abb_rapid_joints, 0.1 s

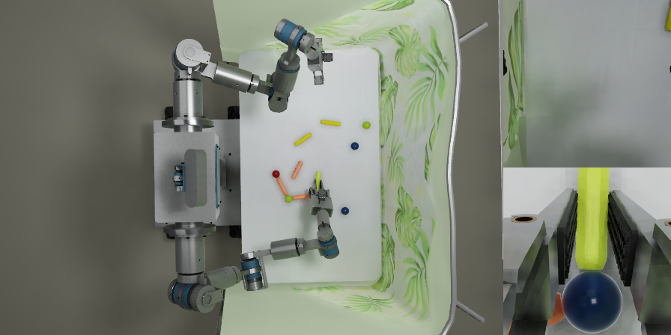R joints 136 -92 -102 -62 34 95 -64, 491 -46 19, 8 48 -87, 99 -15 0, 18. L joints 13 106 61 102 61 -141 -124, 458 385 333, 28 2 -96, 2 -100 -2, 92. Camera 163 26 1991, 2 0 -100, 100 -2 2
T_ROB_R: MoveAbsJ [135.8,-92.0,-101.6,-61.9,34.3,95.4,-64.0], vmax, fine, tool0;
T_ROB_R: g_MoveTo 18.0;
T_ROB_L: MoveAbsJ [12.7,105.5,60.6,102.4,61.4,-140.5,-123.8], vmax, fine, tool0;
T_ROB_L: g_MoveTo 92.4;

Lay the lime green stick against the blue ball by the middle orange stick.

T_ROB_R: g_MoveTo 36.1;
